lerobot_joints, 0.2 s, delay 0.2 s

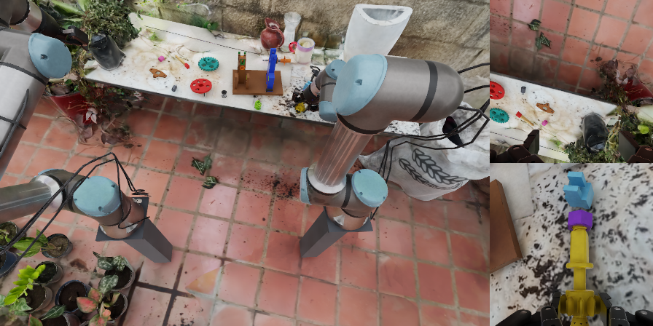R joints 80 -87 139 -157 -76 -162, 456 -290 26, 30 19 -94, -39 -87 -30, 45. L joints 72 -127 111 -104 -82 -16, 377 473 397, 51 -1 -86, -2 100 -2, 88. Camera -341 3 944, 49 -4 -87, -4 -100 2
{"right_j1.pos": 80.2, "right_j2.pos": -87.3, "right_j3.pos": 139.1, "right_j4.pos": -157.4, "right_j5.pos": -76.3, "right_j6.pos": -162.1, "right_grip.pos": 51, "left_j1.pos": 72.4, "left_j2.pos": -126.5, "left_j3.pos": 110.9, "left_j4.pos": -103.8, "left_j5.pos": -81.5, "left_j6.pos": -16.3, "left_grip.pos": 100}

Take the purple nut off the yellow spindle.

{"right_j1.pos": 80.5, "right_j2.pos": -94.3, "right_j3.pos": 132.6, "right_j4.pos": -141.5, "right_j5.pos": -75.5, "right_j6.pos": -157.1, "right_grip.pos": 6, "left_j1.pos": 62.3, "left_j2.pos": -124.9, "left_j3.pos": 111.3, "left_j4.pos": -103.9, "left_j5.pos": -80.2, "left_j6.pos": 7.1, "left_grip.pos": 54}
